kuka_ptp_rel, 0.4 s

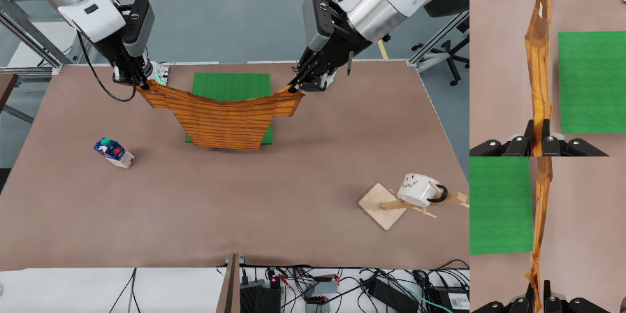R joints 27 0 4 -80 3 83 -56, 467 -230 539, 2 6 -100, 100 -5 1, 12. L joints -21 -1 -6 -85 -22 96 66, 491 173 549, -2 -42 -91, -100 4 0, 12. Camera 823 28 932, -34 -2 -94, 0 100 -2

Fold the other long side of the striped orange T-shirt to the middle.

R: PTP_REL {A1 -0.02, A2 -0.34, A3 -0.06, A4 -0.48, A5 0.10, A6 0.33, A7 -0.06}
R: GRIP(0.0)
L: PTP_REL {A1 0.16, A2 0.28, A3 -0.18, A4 0.39, A5 0.11, A6 -0.31, A7 0.07}
L: GRIP(0.2)
